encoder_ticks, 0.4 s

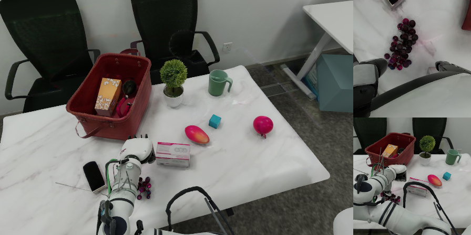R joints 39 -128 -121 53 -71 -87 64, 459 191 106, 9 7 -99, 76 -65 3, 89, tips 8 32 158, 4 147 168, -5 87 92, -23 87 84, -42 90 82. Camera 158 229 764, 49 -33 -81, -57 -82 -1
2487,588,677,2650,1244,1063,2779,89,8,32,158,4,147,168,-5,87,92,-23,87,84,-42,90,82

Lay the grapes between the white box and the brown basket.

2523,578,595,2479,1323,1067,2941,95,8,32,158,4,147,168,-5,87,92,-23,87,84,-42,90,82
